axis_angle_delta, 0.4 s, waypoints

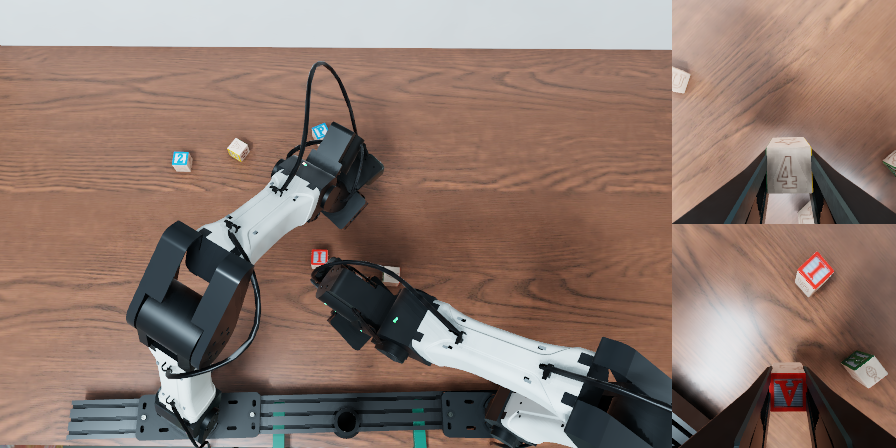R 174 1 72, 27 26 -93, 72 -70 2, 30. L 370 6 68, 26 -28 -92, -72 -70 1, 31. Camera 27 24 892, 34 0 -94, 0 -100 0

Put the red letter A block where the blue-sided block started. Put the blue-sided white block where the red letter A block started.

right position: 0.4 0.7 1.4; rotation: 0.98 -0.17 0.10 2.2; gripper: 0.0
left position: 0.1 0.5 1.3; rotation: -0.50 -0.86 -0.09 1.3; gripper: 0.0
